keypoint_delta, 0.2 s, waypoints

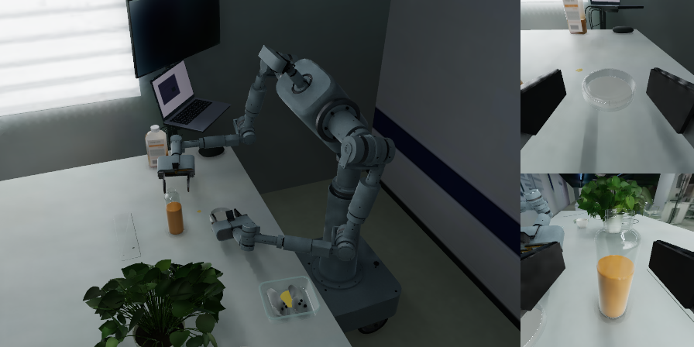R -345 1195 1639, 12 18 -98, -99 -2 -13, 88. L -147 1297 1589, -33 27 90, 94 0 34, 88. Base. Head 0 60. Camera 1373, 0 56 83, 100 0 0

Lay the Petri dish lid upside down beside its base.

R586572550532520529539519495 L500500500496500498504500501 B500500501 E500500
